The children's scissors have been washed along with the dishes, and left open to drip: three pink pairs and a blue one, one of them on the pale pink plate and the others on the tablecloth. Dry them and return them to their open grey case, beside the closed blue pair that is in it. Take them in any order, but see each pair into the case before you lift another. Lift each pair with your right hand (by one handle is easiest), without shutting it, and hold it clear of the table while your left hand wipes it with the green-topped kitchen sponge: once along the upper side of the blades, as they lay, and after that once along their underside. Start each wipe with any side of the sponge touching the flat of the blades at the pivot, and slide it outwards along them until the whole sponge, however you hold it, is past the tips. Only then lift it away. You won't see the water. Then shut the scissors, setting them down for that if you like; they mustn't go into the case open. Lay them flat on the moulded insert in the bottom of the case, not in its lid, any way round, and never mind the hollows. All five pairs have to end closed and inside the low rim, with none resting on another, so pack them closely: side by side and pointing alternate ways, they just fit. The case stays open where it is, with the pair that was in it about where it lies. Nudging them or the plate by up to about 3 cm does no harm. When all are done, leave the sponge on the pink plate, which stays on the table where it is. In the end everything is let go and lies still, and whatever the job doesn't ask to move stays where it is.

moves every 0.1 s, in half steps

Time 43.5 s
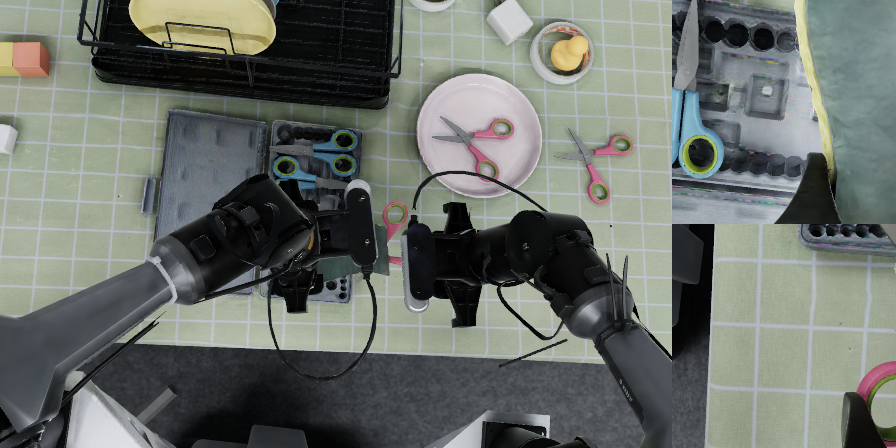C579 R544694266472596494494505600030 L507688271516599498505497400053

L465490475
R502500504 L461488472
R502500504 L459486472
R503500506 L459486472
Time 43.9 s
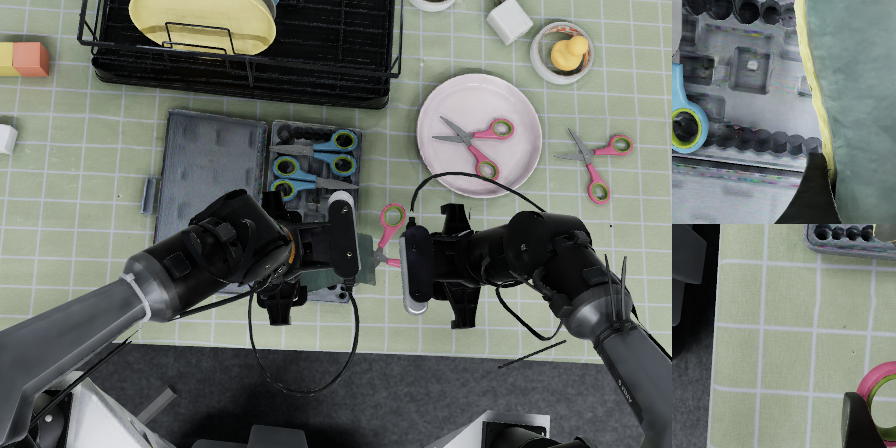C579 R543694266472596493493505600030 L502687268516599499506498400053

R503500506 L459486470
R502500504 L461486470
R502500504 L459486472
L459484476
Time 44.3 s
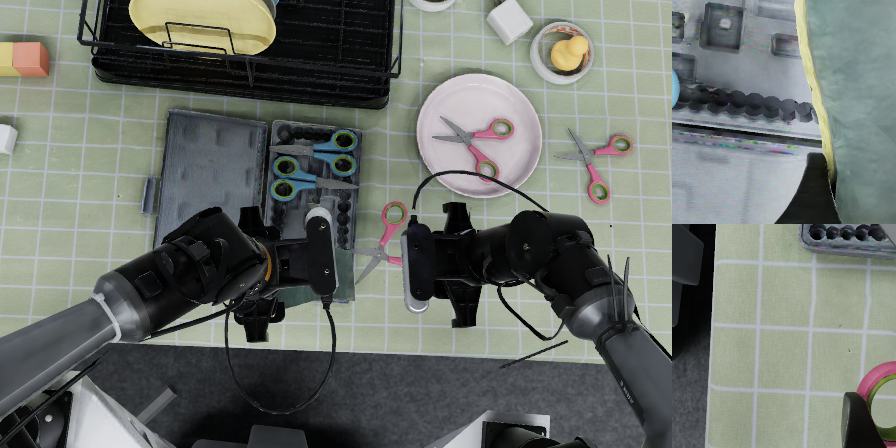C579 R544693267472596494494504600030 L495688263514599497505496400053

L454482478500500496490
R501506494 L450478483501498492490
R501506494 L461510492506498477490
R501506494 L476544500507496465490
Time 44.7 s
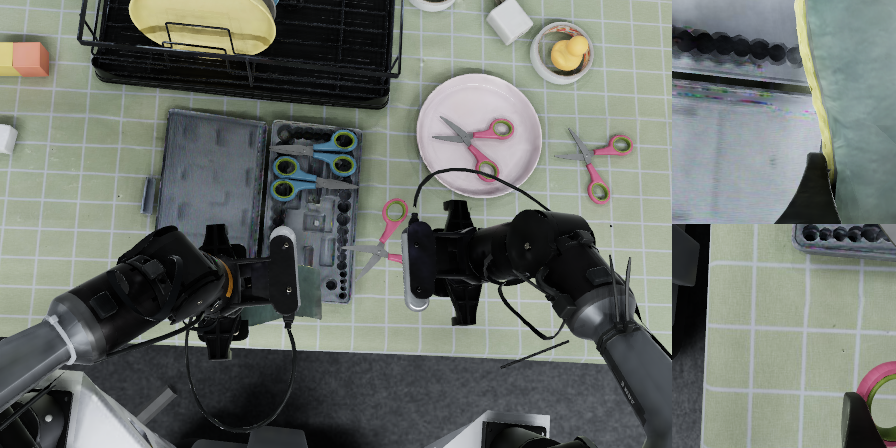C579 R544693267472596495495504600030 L487689259513599495504495400053

R501506494 L523550526508496463490
R501506494 L563538550511496465490
R501506494 L595516569510496475490
R501504494 L606506574507496485490
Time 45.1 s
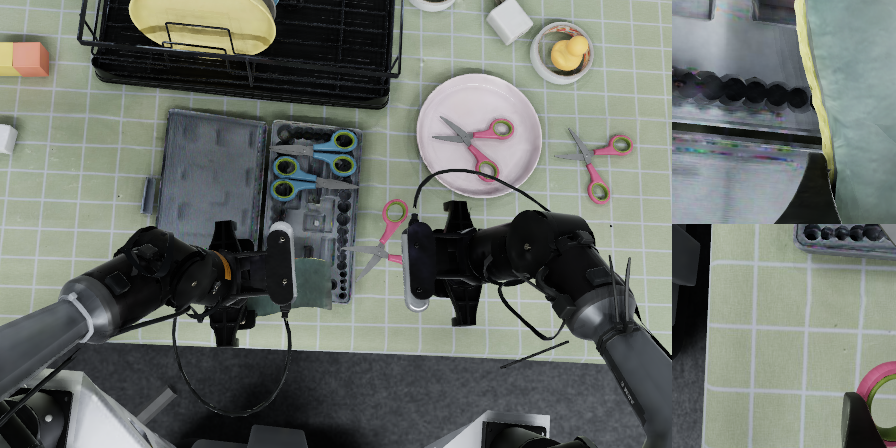C579 R544693267472596495495504600030 L493701263528596496503495400053

R500504496 L597488571507496489490
L584478560505496489490
L554464539503496492490
L534454523501496494490
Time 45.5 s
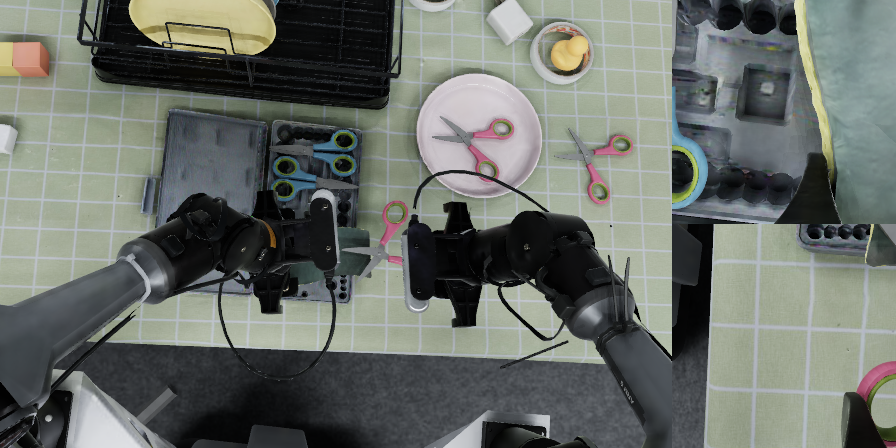C579 R544693267472596494495504600030 L504701272530595499504498400053

L519454510
L515456507
L513460507503498494490
L515464509503498494490
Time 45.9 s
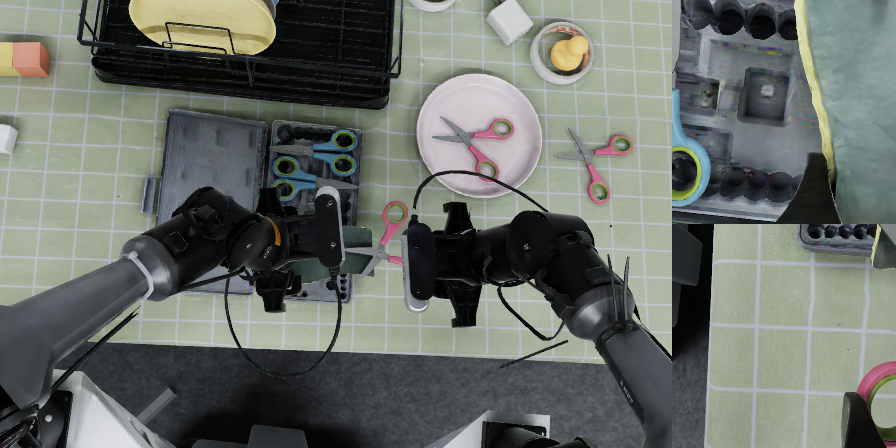C579 R544693267472596494495505600030 L504699272529596498504496400053

L515464509503498494490
L515464509503498492490
L513466509503498492490
L513468509503498492490
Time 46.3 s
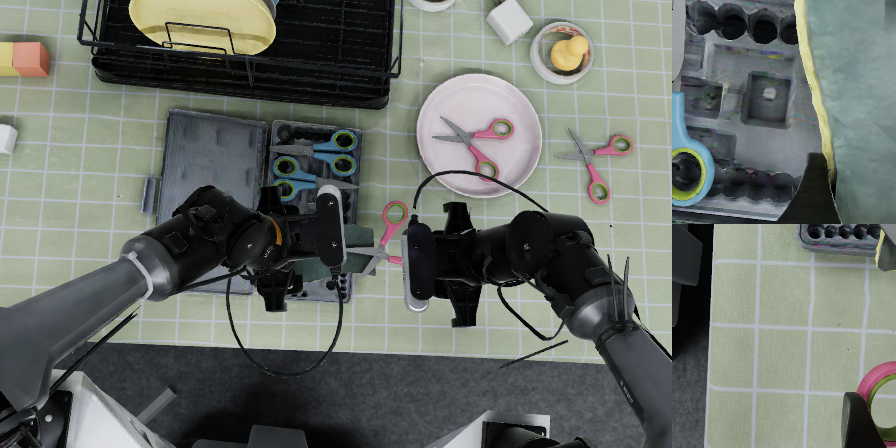C579 R544693267472596494495505600030 L505698272529596498504497400053

L513472507503498494490
L509482505
L507488505
L505492506
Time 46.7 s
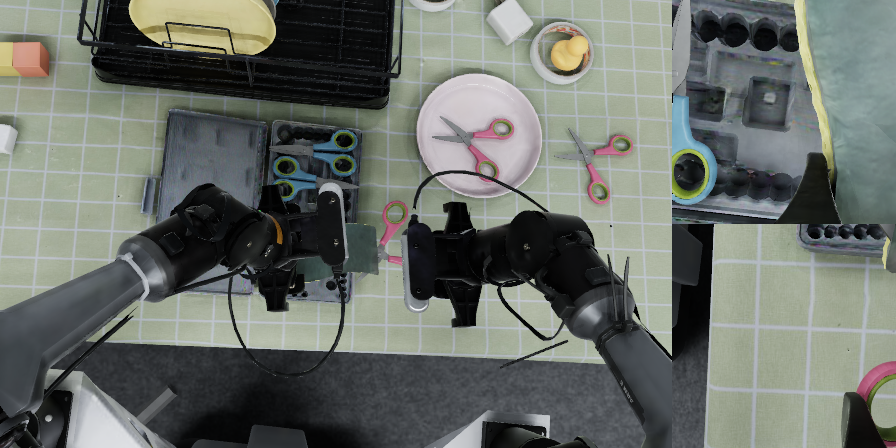C579 R544693267472596494495505600030 L505696272530595498505497400053

L504492504
L504492504
L504494504
L504494504
L504494504
L504496504
L504496504
L504496504
L502496504
L502498502
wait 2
L498500500
L492502497
L481500492
L471498487
L462498484
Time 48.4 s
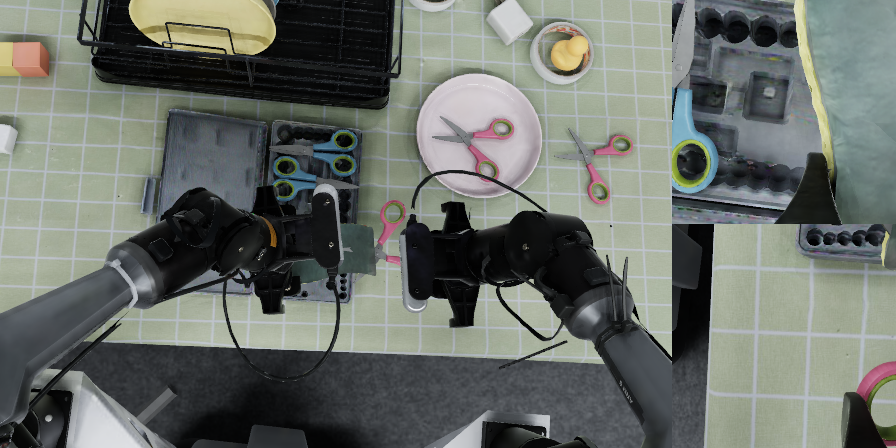C579 R543693267471596494495504600030 L504695272531595500505498400053

R504500500 L458500480
R504500502 L456500480
R504500500 L456500480
R504500502 L456500480
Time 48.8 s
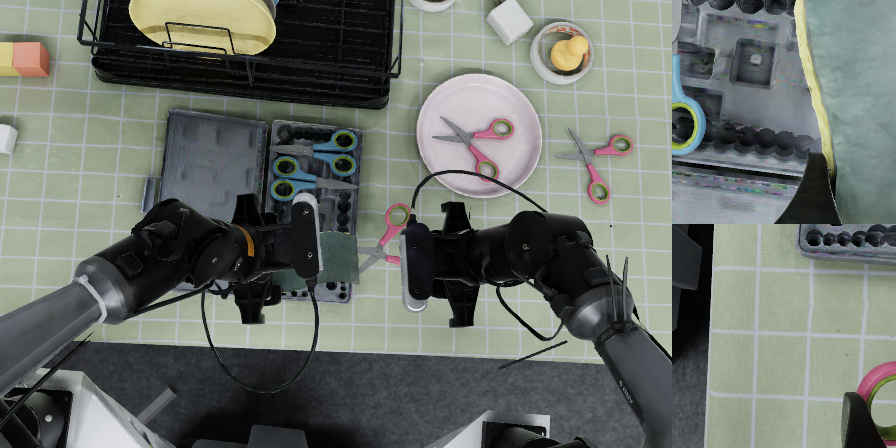C579 R543693267471596494495504600030 L498693269532595500505498400053

R504500502 L456502480
R504500502 L454502478
L452502477
L437504472
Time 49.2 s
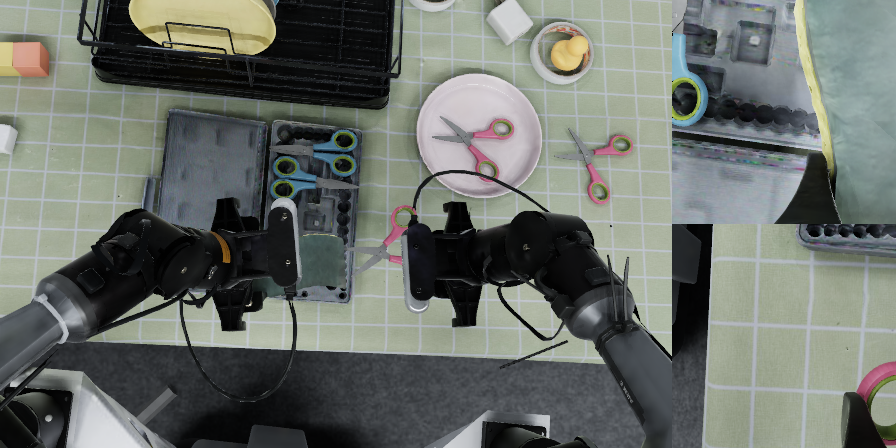C579 R544693267473596495494504600031 L494689268534594502505500400053

L420512464495502507490
R499504494500506502490 L394526468491502509490
R507510487500512500490 L377530478489502511490
R523526470499526494490 L367536497489500509490
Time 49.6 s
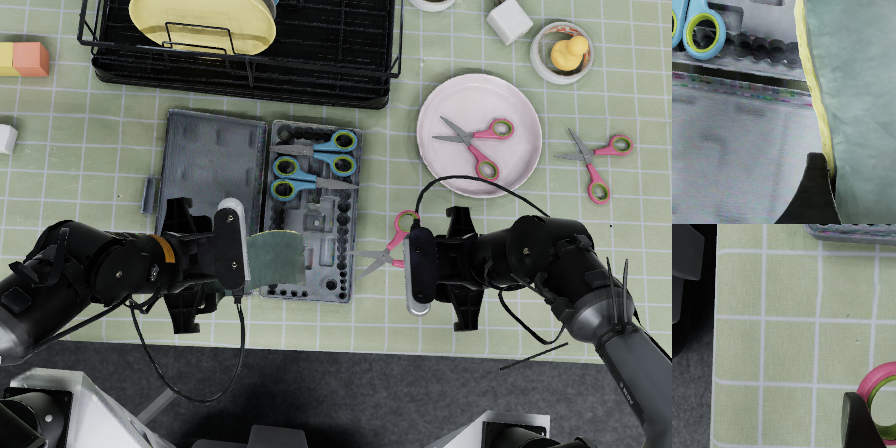C579 R546695265474596494498506600031 L479687269536593507508504400053

R538534458503538488490 L364538507489500509490
R557550442506550483490 L368540509489502507490
R570560433508558481490 L372540506488504505490
R553568449509546487490 L391538498488504505490
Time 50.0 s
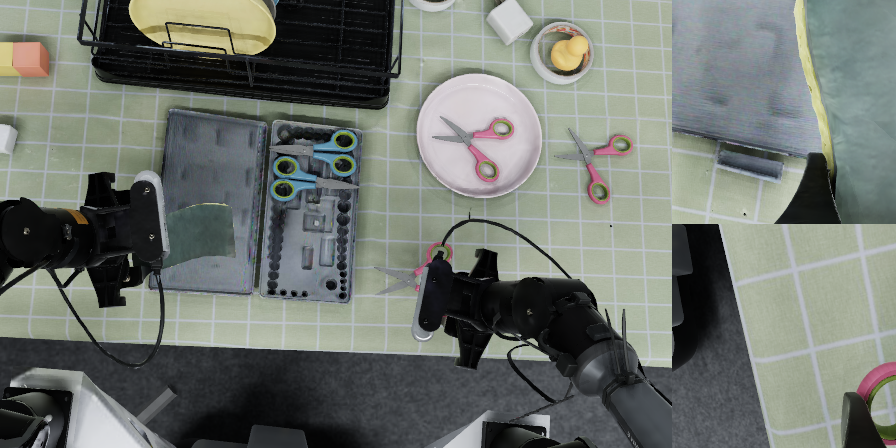C579 R554704254482598501525504597031 L459689277534593511511508401053

R536570472507530491490 L409536491486504503490
R514550497508514497490 L438536480482504502490
R504534504506506499490 L459534472480504500490
R500516504 L481530468480504498490
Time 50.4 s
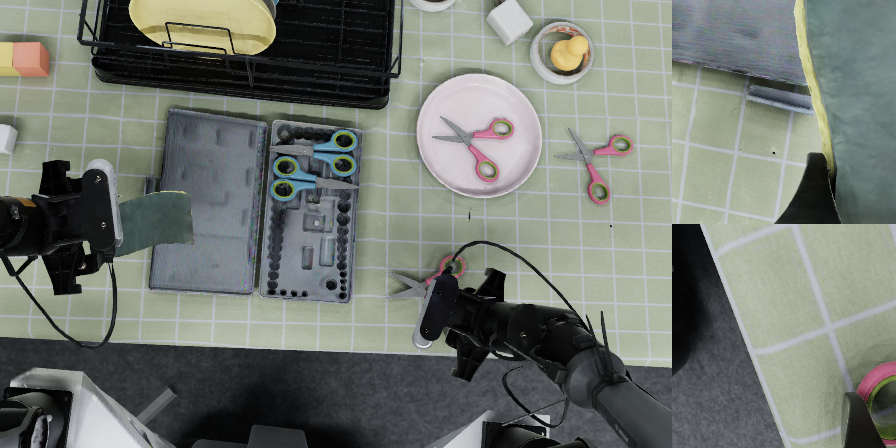C579 R557712252485599505534500594031 L448690279532594512511509401053

R498506502 L493528467480504498490
R500502500500500500514 L499526466480504498490
R500502498500500500514 L501526466482504498490
R498502498500500500512 L501524466482504498490
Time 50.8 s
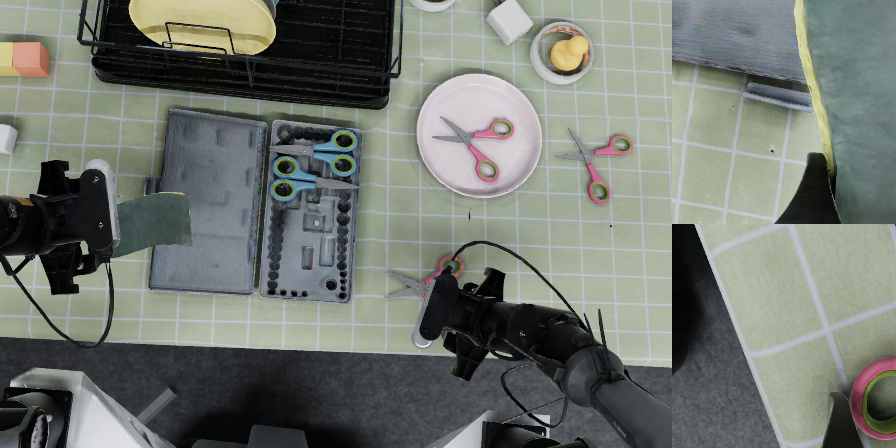C579 R558713252485599506534499594043 L448691279533594511510508401053

L501524466482502498490
L501520470484502500490
L500516476488502499490
R500486498 L498510484492500501490
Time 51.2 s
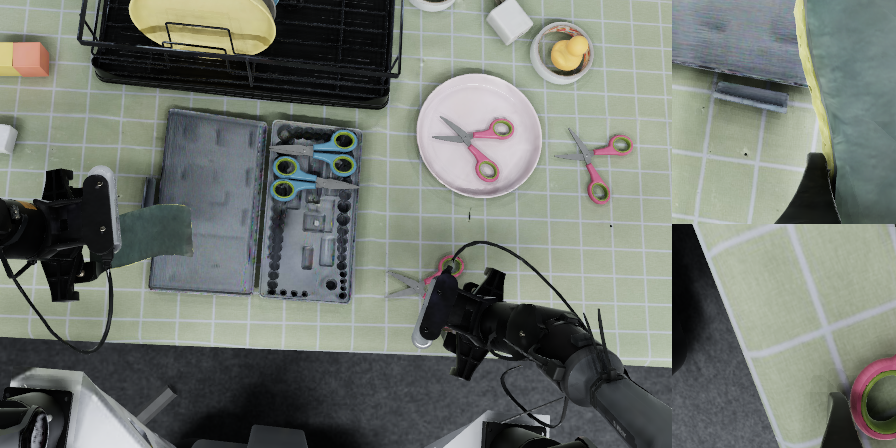C579 R558713252486599506534499594043 L448693276534594505509502400053

R500472498 L499506492
R488464517499480492530
R475462537496458482530
R469470553496446476517
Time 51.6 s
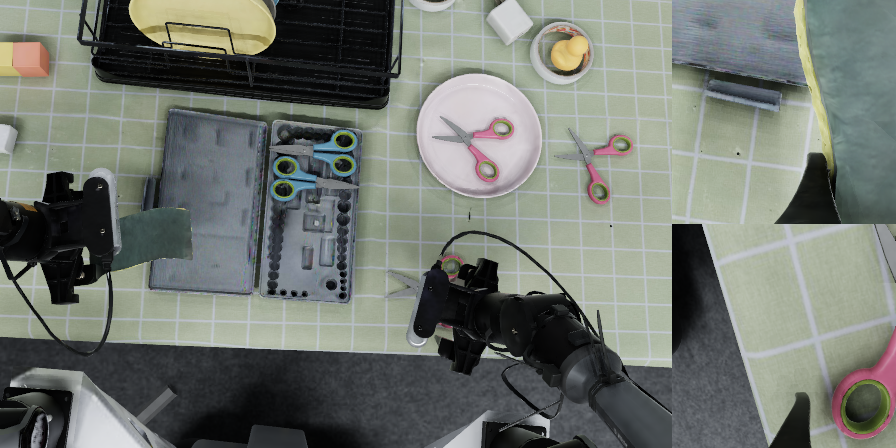C579 R556709254488599504526499597072 L448693275534594504509501400053

R469480555495442472500
R480490540494454478500
R487492527496466482500
R495494515497482490500
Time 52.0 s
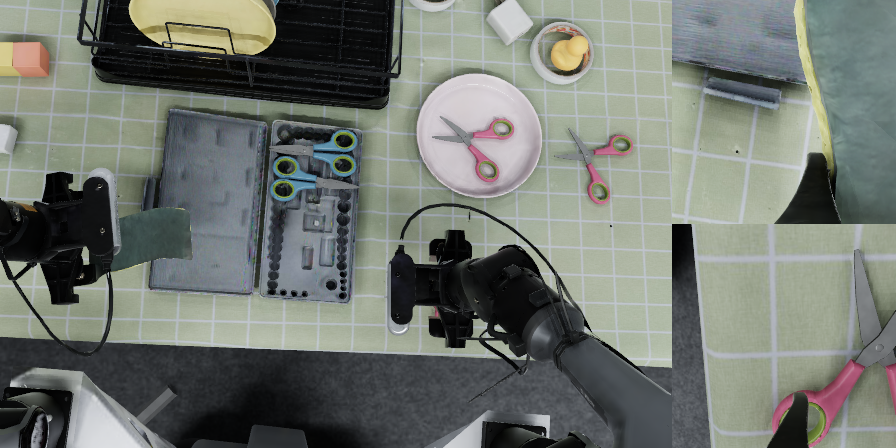C579 R551707262499600500499500600073 L448693275533594504510500400053

R499496508499490494500
R500496504500494496500
R500496504
R500494504
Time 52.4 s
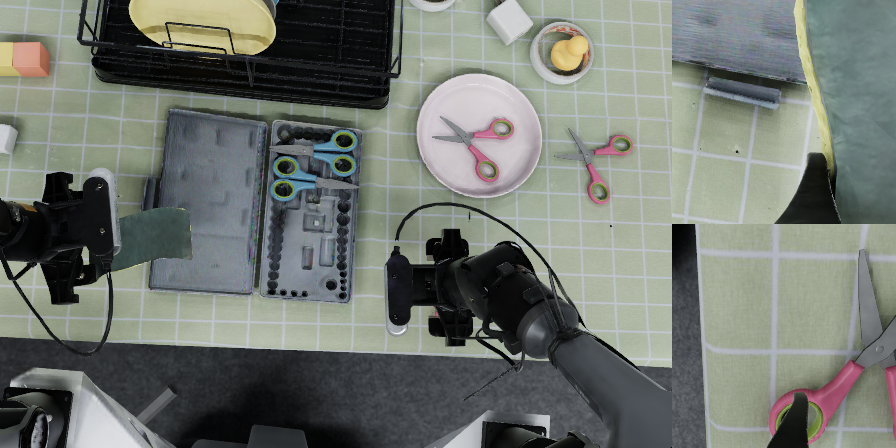C579 R551707262501600499496501600073 L448693275533594504510500400053

R501494506
R500496504
R500498502
R500498502
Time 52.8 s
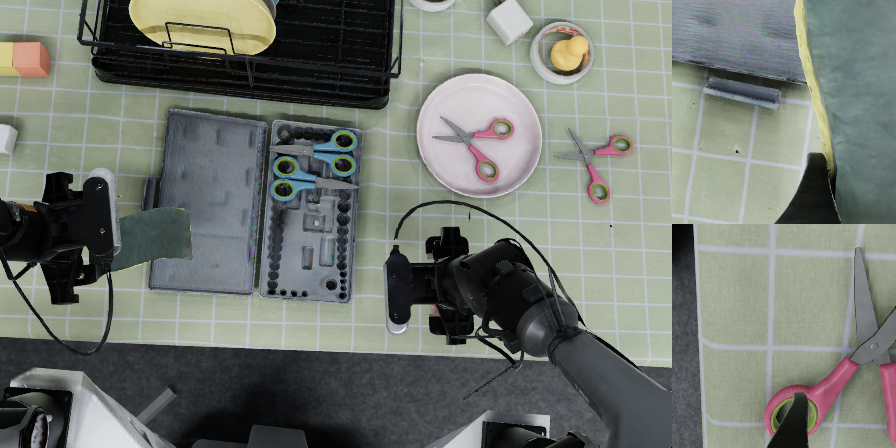C579 R551707262502600499495501600073 L448693275533594504510500400053

hold
R500512496500512500507
R501524490500526500507
R501536490500524502500
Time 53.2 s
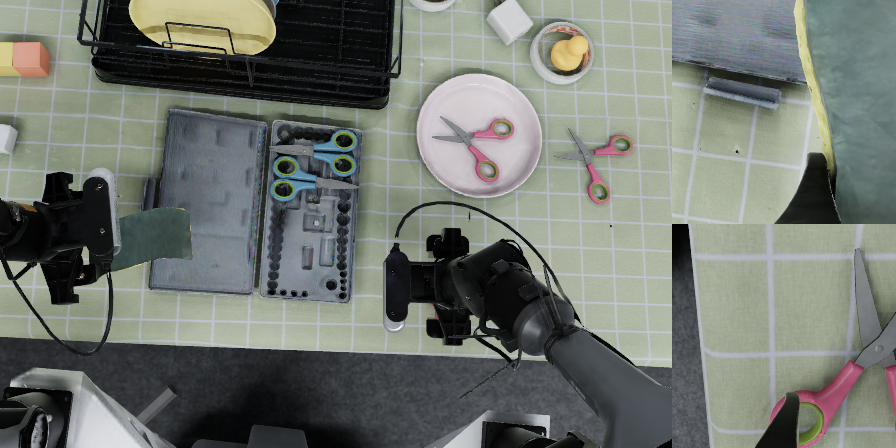C579 R551708262502600498502502600080 L448693275533594504510500400053

R501540492502516502500
R502534496502506502500
R500528498
R500518498
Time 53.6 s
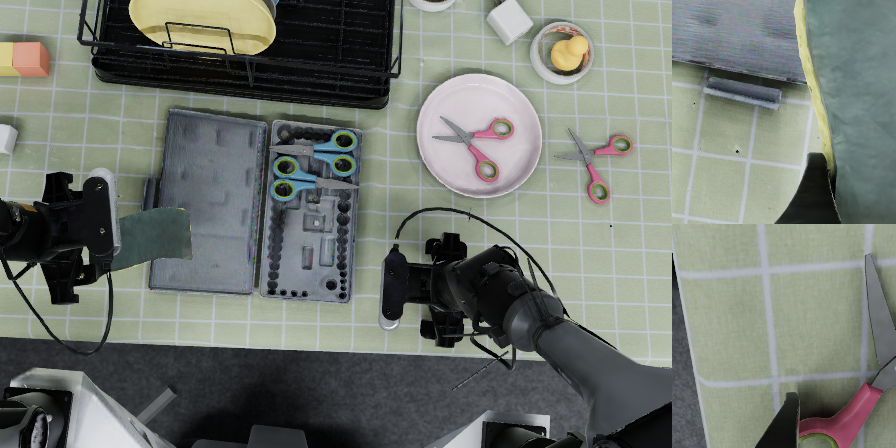C579 R551713261502600499506501600080 L448693275533594504510500400053

R502510498
R502506496
R502504496
R502504496
R502504496
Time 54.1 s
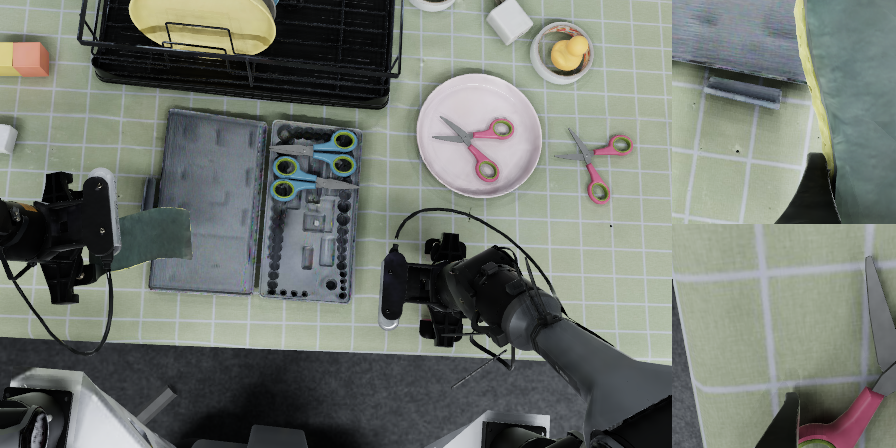C579 R551714261502600499506501600080 L448693275533594504510500400053

R502504496
R502502498
hold
hold
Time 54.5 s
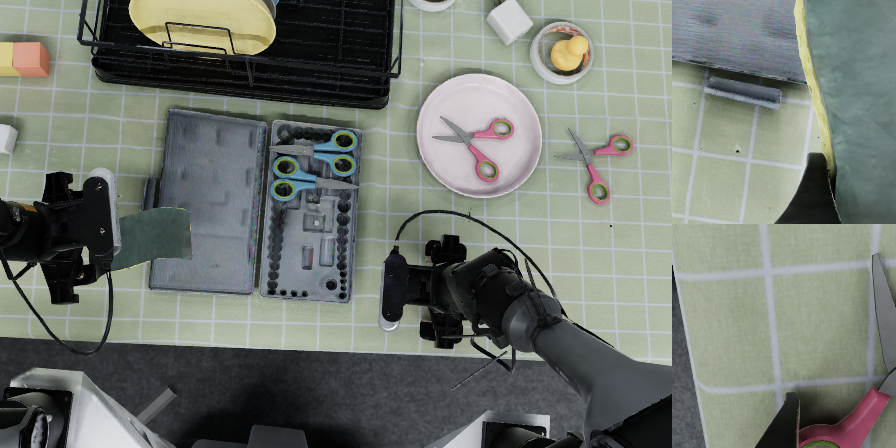C579 R551714261501600499506501600080 L448693275533594504510500400053

hold
R500500500500500500493
R500500500500500500493
R500500500500500500488
R502500500500500500491
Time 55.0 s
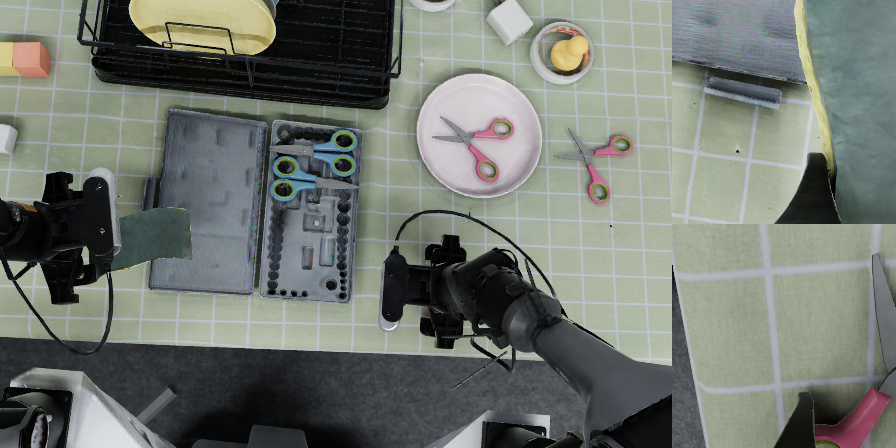C579 R551714261501600499506501600067 L448693275533594504510500400053

R502502500500500500487
R500502500500500500491
R500500500500500500487
R500500500500500500491
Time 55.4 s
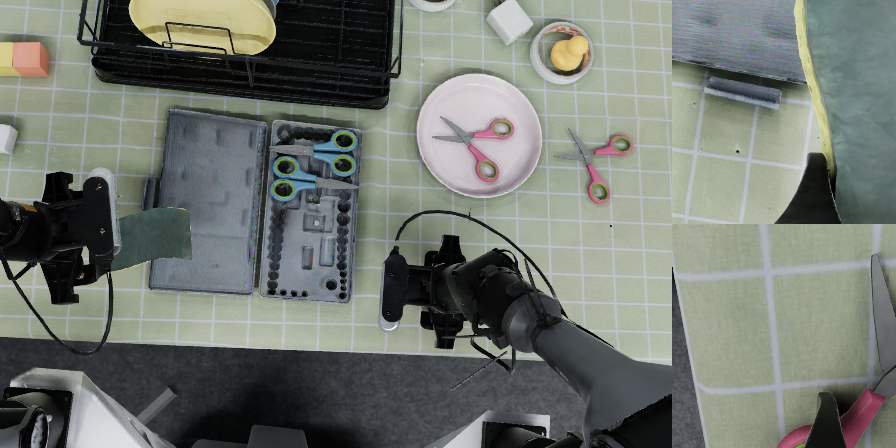C579 R551714261501600499506501600050 L448693275533594504510500400053

R502500500500500500486
R502500500500500500490
R502500500500500500486
R502500500500500500491
